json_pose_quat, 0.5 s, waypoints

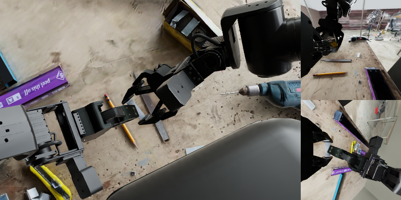R 293 -5 112, -6 80 -60, 93 26 26, 49. L 290 7 121, -4 -81 -58, 2 58 -82, 1. Camera 162 20 898, 17 -8 -98, -41 -91 0
{"right": {"position": [0.293, -0.005, 0.112], "rotation": [0.275, -0.494, -0.745, -0.355], "gripper": 0.049}, "left": {"position": [0.290, 0.007, 0.121], "rotation": [0.010, -0.019, -0.888, 0.459], "gripper": 0.001}}

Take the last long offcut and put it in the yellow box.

{"right": {"position": [0.294, -0.006, 0.111], "rotation": [0.274, -0.496, -0.743, -0.356], "gripper": 0.030}, "left": {"position": [0.290, 0.006, 0.122], "rotation": [0.011, -0.018, -0.888, 0.459], "gripper": 0.017}}
